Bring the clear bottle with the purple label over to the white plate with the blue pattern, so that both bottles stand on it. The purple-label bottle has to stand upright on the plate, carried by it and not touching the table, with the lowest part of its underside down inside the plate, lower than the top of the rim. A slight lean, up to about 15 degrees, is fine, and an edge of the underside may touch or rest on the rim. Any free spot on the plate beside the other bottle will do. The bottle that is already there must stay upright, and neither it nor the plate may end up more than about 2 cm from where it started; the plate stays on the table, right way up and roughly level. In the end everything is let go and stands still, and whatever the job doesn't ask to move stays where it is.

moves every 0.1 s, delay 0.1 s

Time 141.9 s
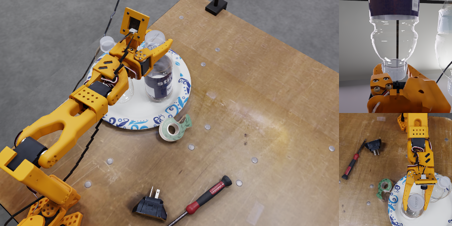C563 R495598343551506586414500551037

R496506502
R496506502
R496505502
R496506502
R497506502
R496506502
R496506502
R496506502
R497506502
R497506502498499501519
R496506502498499501519
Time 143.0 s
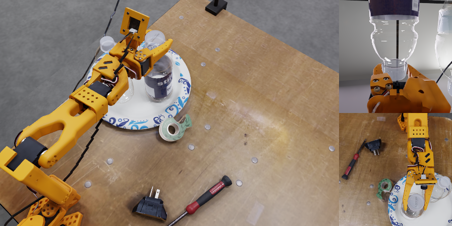C563 R495598343551506586414500551046

R496505502498499501515
R496505502
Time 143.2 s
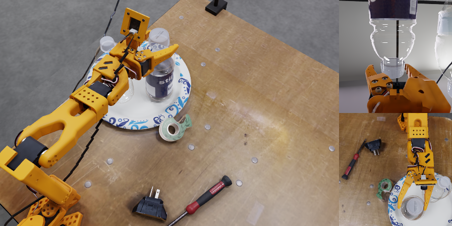C563 R495598343551507586414500551055

R497504502
R497504502
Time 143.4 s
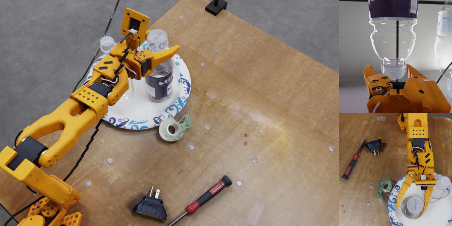C563 R495598343551507586414500551055

R496504502
R493499497499498501505
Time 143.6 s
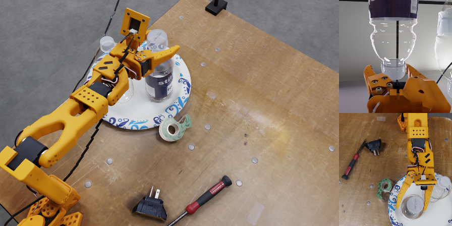C563 R495598343551507586414500551055

R490494491499499500505
R486487485500498500510
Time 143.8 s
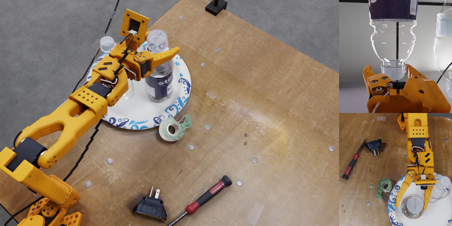C563 R494598342551508586414500551058

R483483481500498500508
R483483481500498500511
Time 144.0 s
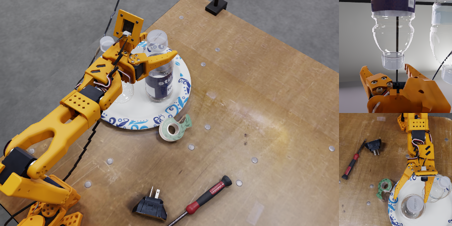C563 R492594338551508586414500551065

R484484482500498500507
R489491490
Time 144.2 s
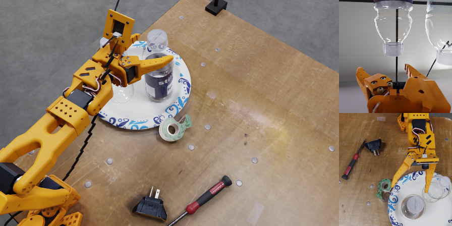C563 R489590333551507586414500551071

R494497498
R496503501
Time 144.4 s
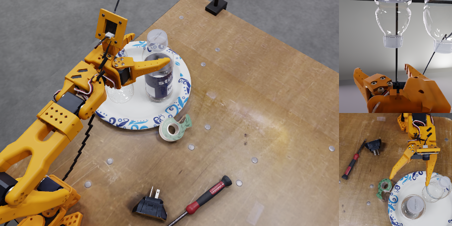C563 R488589333551507586414500551071

R496503501
R496503501
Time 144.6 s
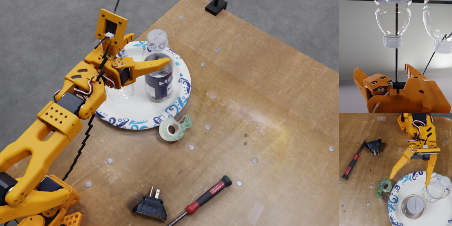C563 R488589333551507586414500551071

R496503501
R497502502
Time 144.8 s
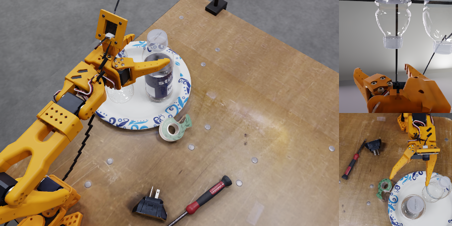C563 R488590333551507586414500551071

R497501502
R496501501
